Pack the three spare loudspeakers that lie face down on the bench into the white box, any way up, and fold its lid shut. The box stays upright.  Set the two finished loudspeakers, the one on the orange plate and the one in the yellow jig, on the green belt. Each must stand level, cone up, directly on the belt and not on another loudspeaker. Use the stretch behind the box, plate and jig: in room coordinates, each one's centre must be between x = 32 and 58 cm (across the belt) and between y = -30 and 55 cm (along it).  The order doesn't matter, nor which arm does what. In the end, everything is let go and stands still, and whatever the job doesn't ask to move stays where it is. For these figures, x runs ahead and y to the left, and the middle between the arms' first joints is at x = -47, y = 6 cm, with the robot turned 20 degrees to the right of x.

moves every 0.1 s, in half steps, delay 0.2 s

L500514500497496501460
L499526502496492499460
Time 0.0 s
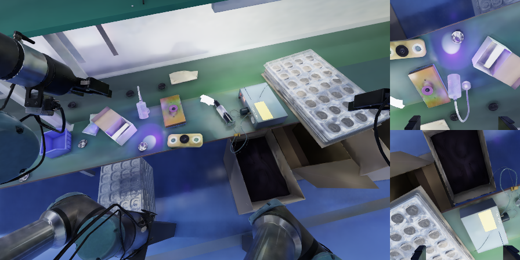C559 R599589314503589546401495516088 L417588338506589545401500512088

L499566502490482501460
L498600503483472501490
L497638505477462502460
L497666505471454500470
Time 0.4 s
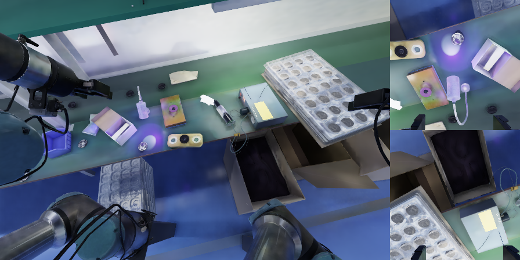C559 R599589314503589546401495516088 L416591338504590544400501509072

L497686505469448499484
L497696505468444498487
L495702504467444495491
L495704504467442492500
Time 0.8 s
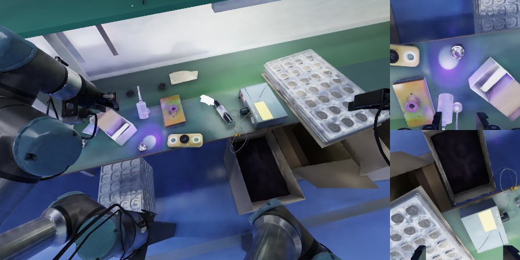C559 R599589314503589546401495516088 L416609339497594534400501491040

L494706501468442491500
L494706501467442488500
L494704501468442486500
L496700502469444485500
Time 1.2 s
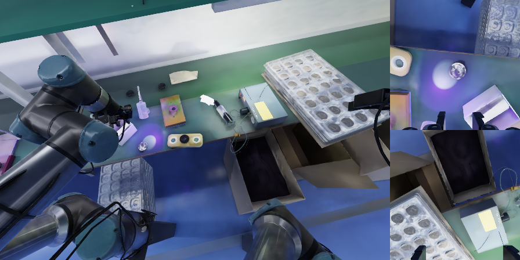C559 R599589314503589546401495516088 L416634340494598520405500468034

L496680502474450485500
L497662501478456486500
L497628501485468490500
L498598499490478493500
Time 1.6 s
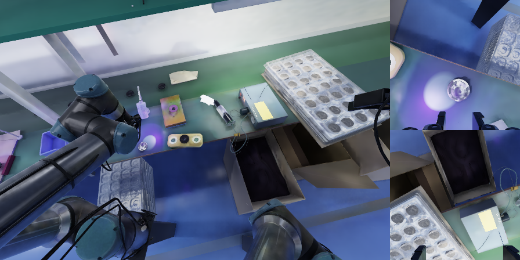C559 R599589314503589546401495516088 L416657340497600506415500447034

L498564499493486496500
L498538499497492498500
L498520499
L498510499
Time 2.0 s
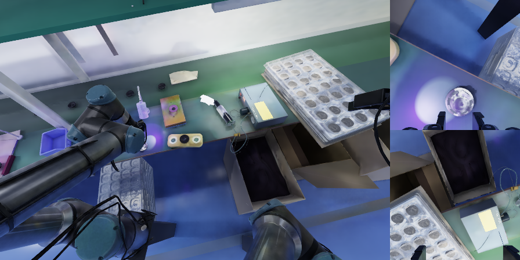C559 R599589314503589546401495516088 L415670340500600501422500438034

L498506499
L500504500
hold
L499516497
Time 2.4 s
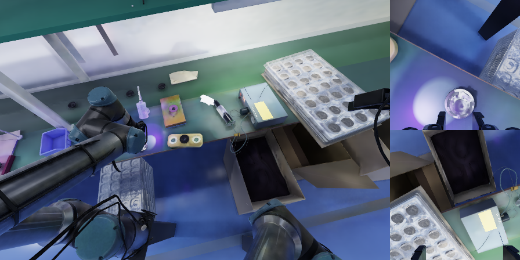C559 R599589314503589546401495516088 L415672340500600501422500437034

L499532494
L498556492
L498576492
L499574494
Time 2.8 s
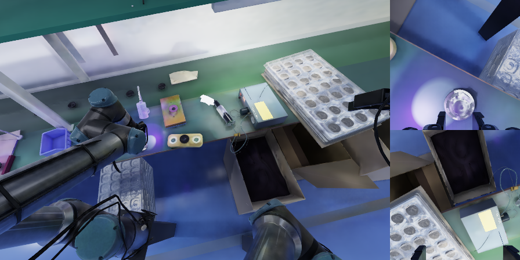C559 R599589314503589546401495516088 L415673340500600500423500437034

L499566497
L501544498
L500526500
L500514500
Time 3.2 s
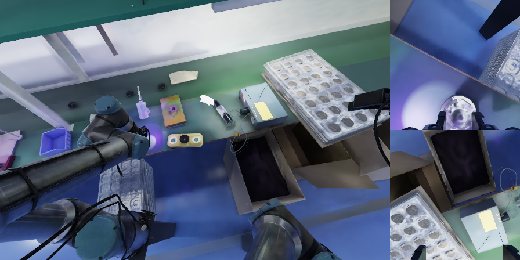C559 R599589314503589546401495516088 L415682339500600500423500437034

L500506500
hold
hold
L500500500500500500466
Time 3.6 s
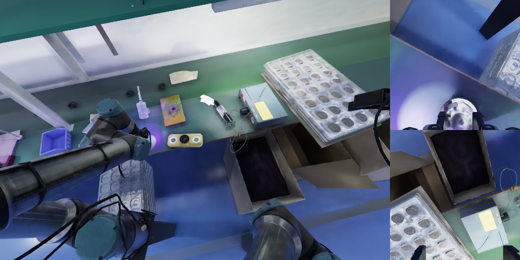C559 R599589314503589546401495516088 L415684339500600500423500437034

L500500500500500500466
L500500500500500500466
hold
L500484500500500500475
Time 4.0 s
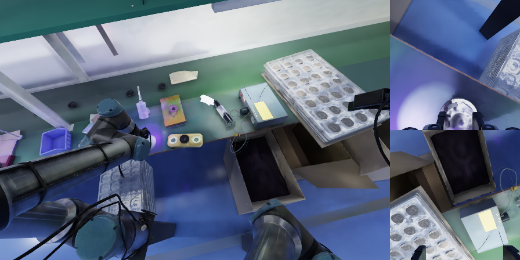C559 R599589314503589546401495516088 L415685339500600500423500437025

L500466500500500500480
L491422511501498498480
L480382523502494497480
L448374554507486493490
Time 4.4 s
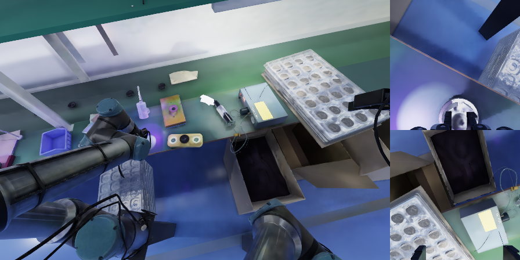C559 R599589314503589546401495516088 L415683339500600500423500437020

L418374580509478489490
L388402608514470485490
L369428627518464483490
L370454625518464483490
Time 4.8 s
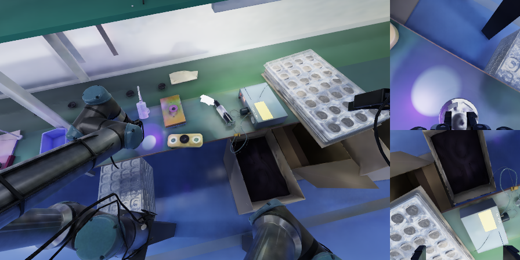C559 R599589314503589546401495516088 L410670345502600502426503433020

L377472618517466485490
L406490589514474490490
L431504565510482492490
L458508539506488494490
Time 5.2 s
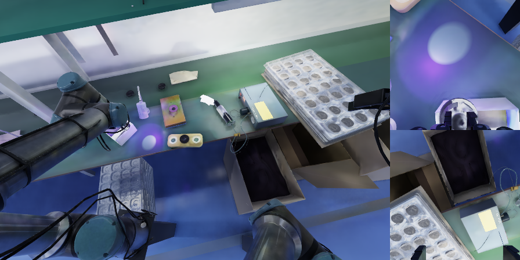C559 R599589314503589546401495516088 L395663359508599510437513424020

L476508522504494498490
L488504514
L495502508
L497500505
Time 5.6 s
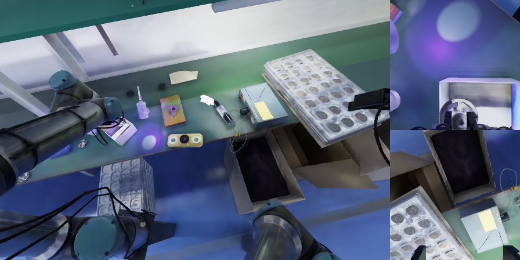C559 R599589314503589546401495516088 L389664365510599514442517420020

hold
hold
L500512500
L499526497
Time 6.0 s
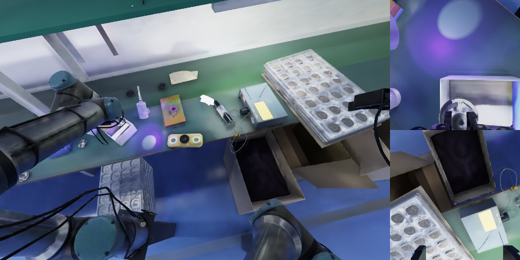C559 R599589314503589546401495516088 L388664366510599514442517420020

L501560496
L500590493
L499600494
L499600494
L501582496
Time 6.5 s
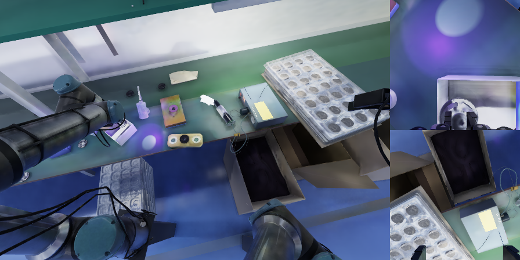C559 R599589314503589546401495516088 L388670366510598514442518420020

L501566496
L501544496
L501528496
L501516496
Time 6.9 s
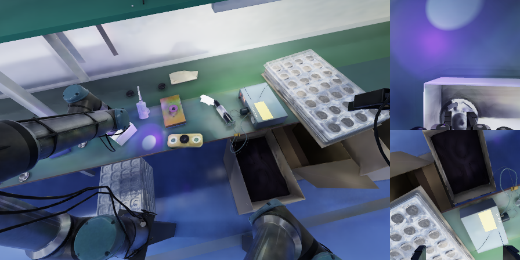C559 R599589314503589546401495516088 L388680366510598514442518420020

L501508496
L502504497
hold
hold
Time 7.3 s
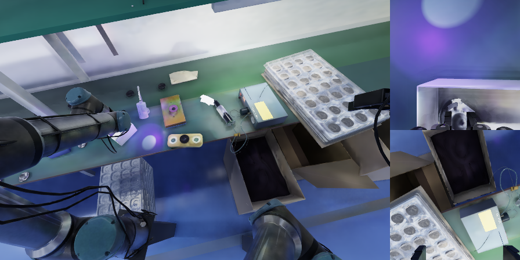C559 R599589314503589546401495516088 L388683365510598514442517420020

hold
L502496501500498500514
L502496501500498500507
L500482500500498500507
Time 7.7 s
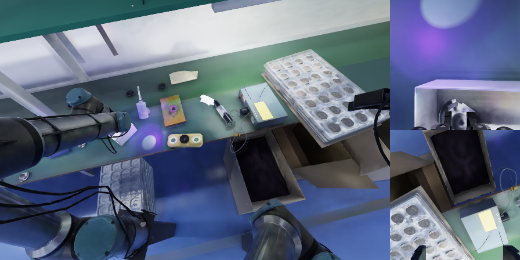C559 R599589314503589546401495516088 L388683365510599514442517420020

L499466502500500500507
L487430498500500500506
L476396496
L439390484496500502507
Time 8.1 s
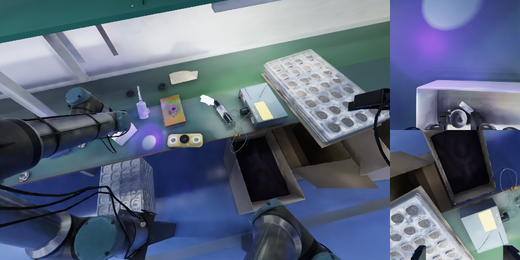C559 R599589314503589546401495516088 L388681365510599514443517420028

L403394472495500504507
L360426458491500506507
L326458448489500510507
L303486440486500510500
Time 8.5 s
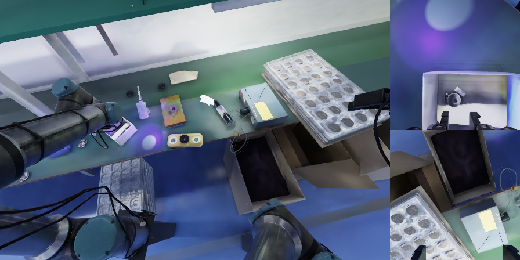C559 R599589314503589546401495516088 L382670363509599512443515420028

L290504434486500510500
L288516433486500510500
L290520434486502510500
L312522441487502508500
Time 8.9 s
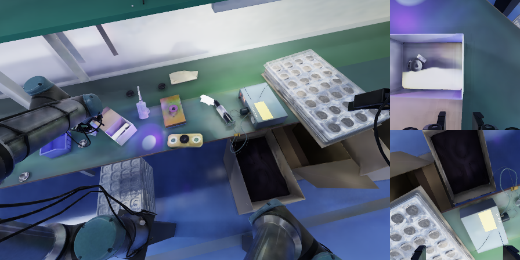C559 R599589314503589546401495516088 L360666357505600507442509419034

L334522446487502508500
L379526462491500506500
L415530473493500503500
L449524483
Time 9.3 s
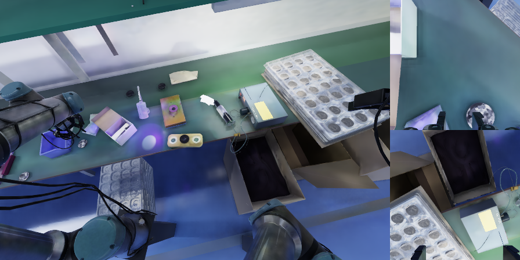C559 R599589314503589546401495516088 L337668350501600502442502419034

L471518490
L483512496
L491506499
L494504501
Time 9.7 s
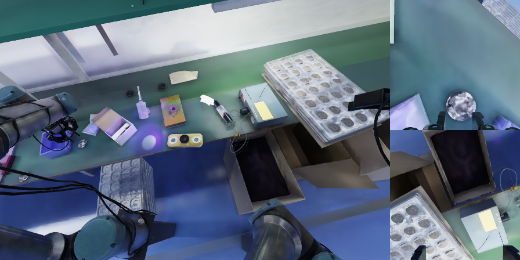C559 R599589314503589546401495516088 L330671347500600500442500419034

L497502501
hold
hold
hold
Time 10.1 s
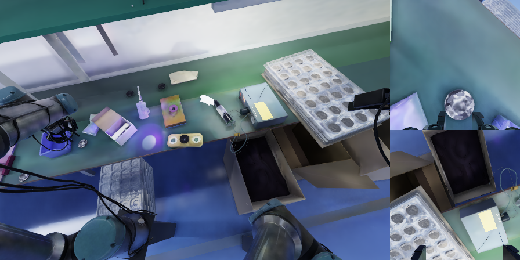C559 R599589314503589546401495516088 L329672347500600500442500419034

L501514498
L501530496
L502556494
L501578491
L502576494
L502568494
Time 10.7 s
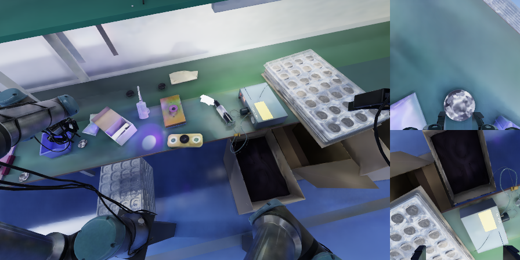C559 R599589314503589546401495516088 L329675347500600500442500419034

L501548496
L502530497
L502516497
L502508497
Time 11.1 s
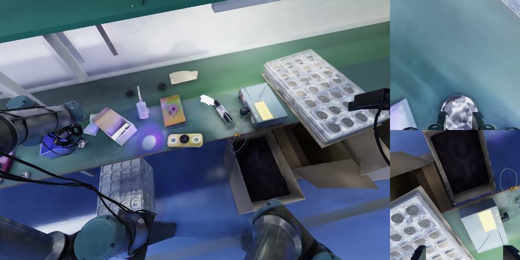C559 R599589314503589546401495516088 L329683346500600500442500419034

L502504497
L502504497
hold
L501502498500500500466
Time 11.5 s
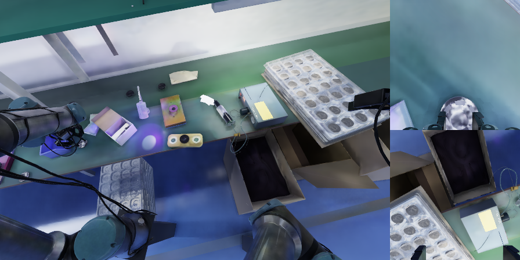C559 R599589314503589546401495516088 L329684346500600500442500419034

L500502500500500500466
L500500500500500500466
hold
L500484500500500500475
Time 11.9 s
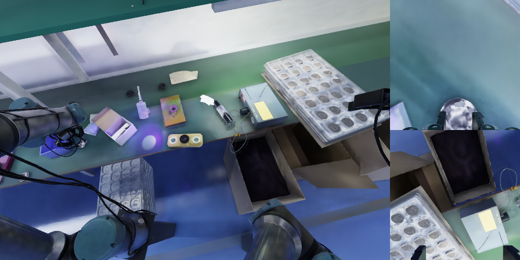C559 R599589314503589546401495516088 L329685346500600500442500419029

L502468501500500500480
L517426504499500502480
L531386508498500503480
L576378516496500507490
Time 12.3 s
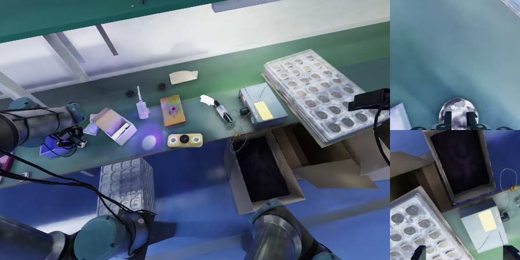C559 R599589314503589546401495516088 L329684346501600499442500419020

L616380524493500507490
L659408530489500510490
L693432534485500512490
L709454535484500513490
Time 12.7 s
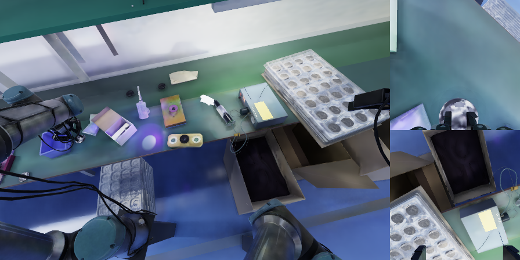C559 R599589314503589546401495516088 L337671347499600498442497419020

L717466534484500513490
L697474531485500512490
L676480527486500510490
L631494519490500508490
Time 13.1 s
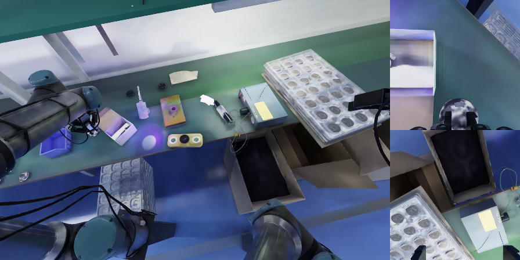C559 R599589314503589546401495516088 L361664352494599491442489419020

L592504513494500506490
L556506510
L532506506
L515504503
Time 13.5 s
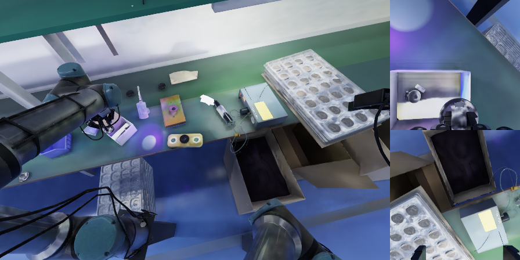C559 R599589314503589546401495516088 L378663354490599486443483420020

L509502501
L504500501
hold
hold
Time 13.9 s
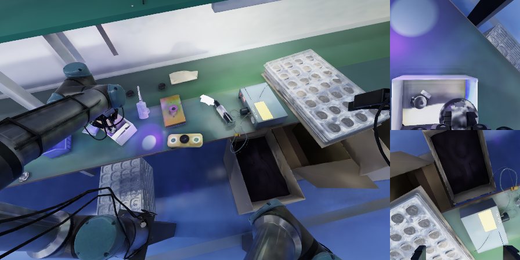C559 R599589314503589546401495516088 L381664355490599486443483420020

hold
L498512499
L498526499
L498560499
L498590499
L498600499
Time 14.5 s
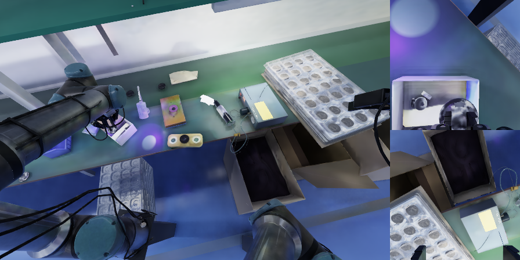C559 R599589314503589546401495516088 L381665355490599486443483420020

L498600499
L498582499
L498566499
L498542499
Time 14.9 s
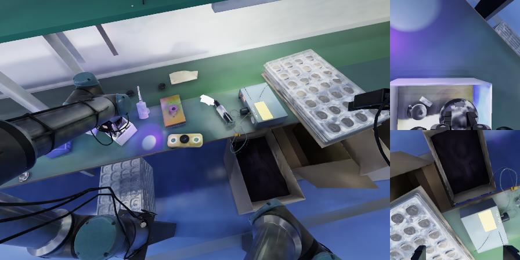C559 R599589314503589546401495516088 L381677355490599486443483420020

L498526499
L498514499
L498508499
L498504499
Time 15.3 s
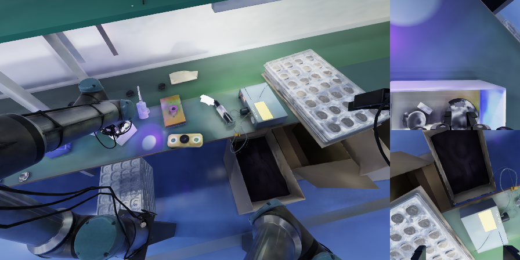C559 R599589314503589546401495516088 L381682355490599486443483420020

hold
hold
L498500499500500500514
L498498499500500500506
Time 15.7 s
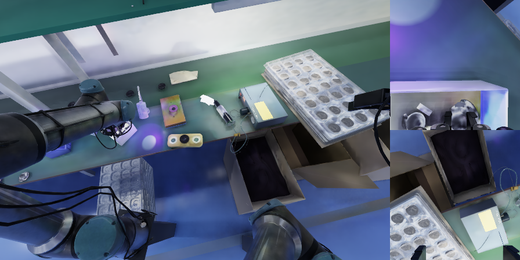C559 R599589314503589546401495516088 L381683355490599486443483420020

L500484500500500500506
L500470500500500500506
L494428498500500500506
L488388497
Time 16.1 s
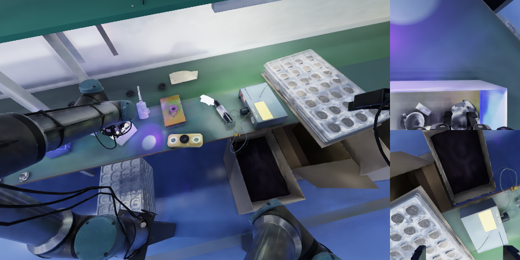C559 R599589314503589546401495516088 L381683355490598486443483420025

L459362485501500498508
L435344472504500498508
L393366451504500498508
L360392437505500496508
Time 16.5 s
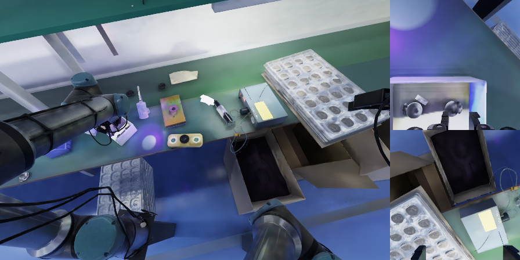C559 R599589314503589546401495516088 L379672354490598486443483420026

L332434424508500496500
L315468414508500496500
L305494410508500496500
L302510408508500496500
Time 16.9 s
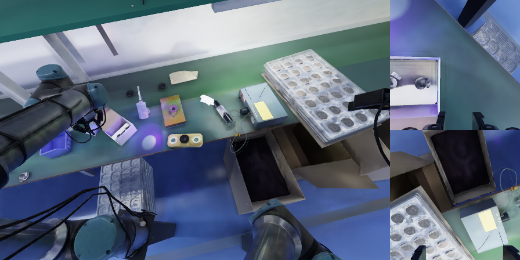C559 R599589314503589546401495516088 L363659347491599488442485420034

L298520406508500496500
L298524406508500496500
L297526405508500496500
L296526407509500494500
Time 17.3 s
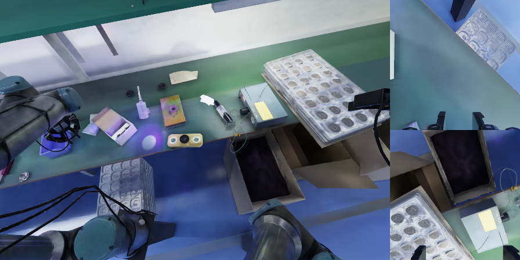C559 R599589314503589546401495516088 L340659336493599491442488419034

L296528407509500494500
L296528407509500494500
L294528406508500496500
L295528404508500496500
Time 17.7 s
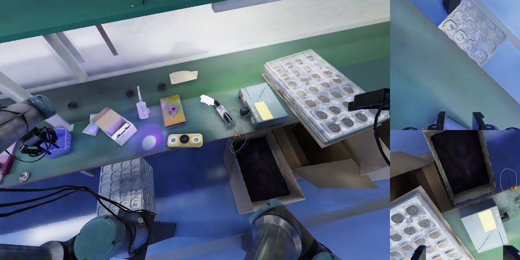C559 R599589314503589546401495516088 L315663325496600494442492419034

L300528407508500496500
L304528409508500496500
L327526420508500496500
L348524429505500496500
